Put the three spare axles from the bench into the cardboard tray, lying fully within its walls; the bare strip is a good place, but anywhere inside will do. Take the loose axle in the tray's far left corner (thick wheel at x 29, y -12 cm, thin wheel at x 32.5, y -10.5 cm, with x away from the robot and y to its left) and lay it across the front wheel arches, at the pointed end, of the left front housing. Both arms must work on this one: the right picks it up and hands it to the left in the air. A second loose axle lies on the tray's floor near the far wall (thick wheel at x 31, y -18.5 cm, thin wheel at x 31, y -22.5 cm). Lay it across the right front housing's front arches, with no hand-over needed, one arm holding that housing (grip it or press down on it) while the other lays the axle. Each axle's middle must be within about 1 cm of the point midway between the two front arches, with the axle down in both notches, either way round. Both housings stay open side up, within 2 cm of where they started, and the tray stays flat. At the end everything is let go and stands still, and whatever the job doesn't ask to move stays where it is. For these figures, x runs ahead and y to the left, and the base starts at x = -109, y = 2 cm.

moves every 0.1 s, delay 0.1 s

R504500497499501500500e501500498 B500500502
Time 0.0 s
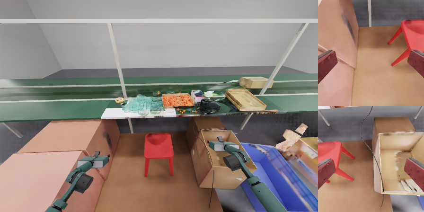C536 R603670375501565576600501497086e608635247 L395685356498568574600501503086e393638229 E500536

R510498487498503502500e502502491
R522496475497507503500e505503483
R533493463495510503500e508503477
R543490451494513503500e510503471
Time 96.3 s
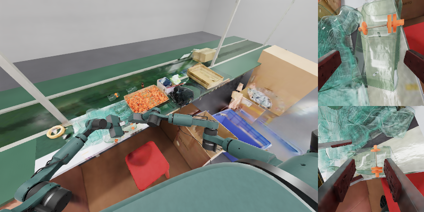C547 R457674368442577525581552527034e566613320 L441683365541580545541527413076e406613259 E479547

R505494502 L499492497
R506492501e505505498 L498489495
R507491502e505505497 L498489494
R506493501 L498490494
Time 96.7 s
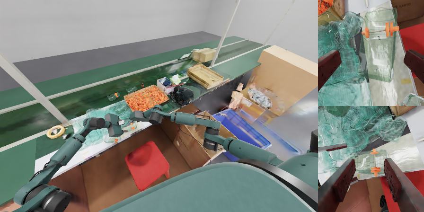C547 R460669369441577525581552527034e568614320 L441677363541580545541528413076e405616257 E479547

R502496501 L499496497
R501499500
hold
hold
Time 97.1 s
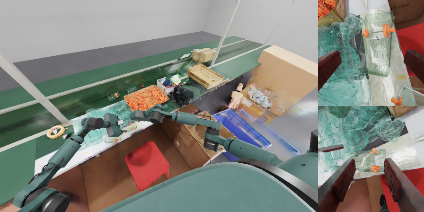C547 R460669369441577525581552527034e569614320 L441677362541580544541527413076e405617256 E479547

hold
hold
hold
hold
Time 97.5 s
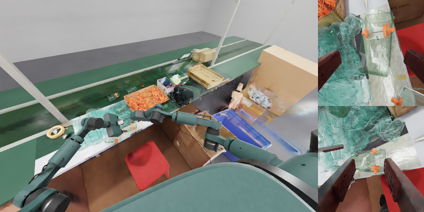C547 R460669369442577525581552527034e569614320 L441677362541580544541527413076e405617256 E479547

hold
hold
hold
hold
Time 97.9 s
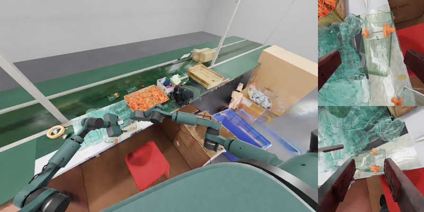C547 R460669369442577525581552527034e569614320 L441677362541580544541527413076e405617256 E479547

hold
hold
hold
hold
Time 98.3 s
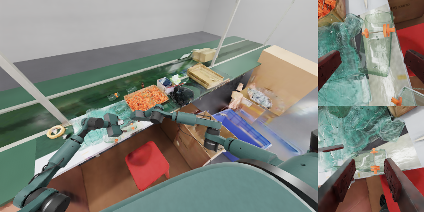C547 R460669369442577525581552527034e569614320 L441677362541580544541527413076e405617256 E479547

done
